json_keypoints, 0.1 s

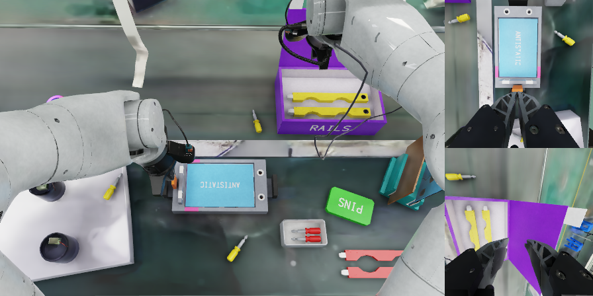R 628 -225 227, 47 -13 -87, 88 4 47, 35. L 336 112 123, 0 -14 -99, -100 -1 0, 0. Camera 96 -2 859, 38 0 -92, 1 -100 1
{"right": {"points": [571.8, -209.8, 332.3, 604.1, -226.0, 214.7, 652.3, -223.9, 240.3]}, "left": {"points": [335.9, 129.5, 241.8, 326.2, 112.2, 123.0, 346.2, 112.4, 123.0]}}

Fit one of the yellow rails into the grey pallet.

{"right": {"points": [568.0, -226.6, 286.1, 570.3, -250.7, 165.6, 622.4, -249.3, 178.2]}, "left": {"points": [336.1, 129.5, 241.7, 326.5, 112.3, 122.9, 346.5, 112.5, 122.9]}}
